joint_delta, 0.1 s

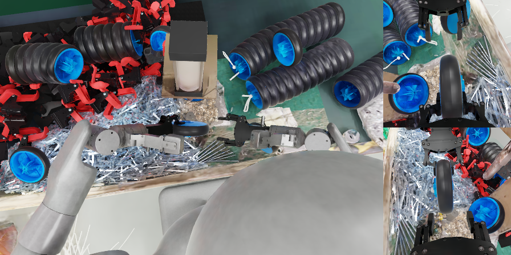R joints -25 26 -5 -115 -11 -12 53, 302 -54 185, 36 86 -36, 89 -20 42, 55. L joints -5 48 27 -115 8 2 -59, 322 77 183, 16 -73 -67, -89 19 -42, 31. Camera 115 74 944, 26 -4 -96, -17 -99 0

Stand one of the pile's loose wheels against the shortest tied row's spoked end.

R501497494506496488496499 L482500524510495498510486
